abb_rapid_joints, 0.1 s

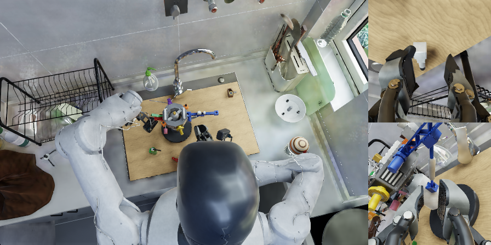R joints -24 -52 -23 -116 23 16 -66, 399 6 151, 87 49 6, 38 -58 -72, 18. L joints -37 -66 71 -87 57 -40 0, 463 320 63, 8 14 -99, -84 54 1, 33. Camera 50 48 1243, 32 1 -95, 1 -100 -1
T_ROB_R: MoveAbsJ [-24.0,-51.8,-23.5,-115.7,22.5,16.4,-66.0], vmax, fine, tool0;
T_ROB_R: g_MoveTo 17.5;
T_ROB_L: MoveAbsJ [-37.5,-66.0,71.3,-87.0,57.1,-40.3,0.1], vmax, fine, tool0;
T_ROB_L: g_MoveTo 33.3;

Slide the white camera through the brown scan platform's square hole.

T_ROB_L: MoveAbsJ [-34.6,-68.0,70.4,-80.8,59.0,-41.9,4.0], vmax, fine, tool0;
T_ROB_L: g_MoveTo 33.7;
